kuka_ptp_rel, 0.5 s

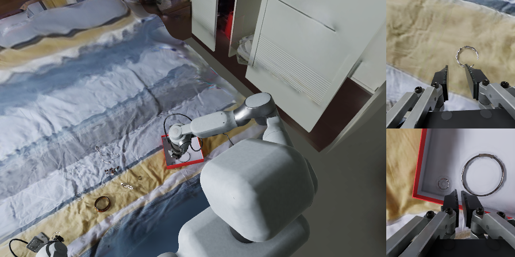R joints 15 59 -75 86 152 -17 62, 504 -98 58, 11 -1 -99, -14 -99 0, 10. L joints 29 -9 39 -87 -109 13 -25, 462 580 49, 48 21 -85, 41 -91 1, 23. Camera -45 176 1228, 47 -32 -82, -56 -83 0

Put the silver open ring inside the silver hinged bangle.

R: PTP_REL {A1 -4.27, A2 2.92, A3 6.77, A4 -5.79, A5 4.21, A6 1.51, A7 5.87}
R: GRIP(15.7)
L: GRIP(22.2)
